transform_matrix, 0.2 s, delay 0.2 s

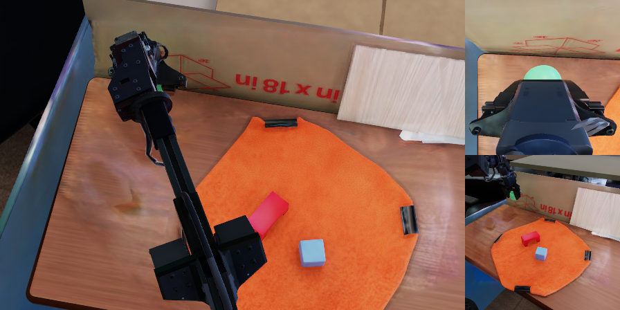R 430 229 86, 28 2 -96, 5 -100 0, 37. Camera -12 39 972, 37 7 -92, 18 -98 0
matrix: 0.958 0.055 0.281 0.430 0.052 -0.999 0.017 0.229 0.282 -0.001 -0.960 0.086; gripper: 0.037

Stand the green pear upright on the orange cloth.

matrix: 0.965 0.074 0.252 0.425 0.075 -0.997 0.005 0.217 0.251 0.015 -0.968 0.089; gripper: 0.031
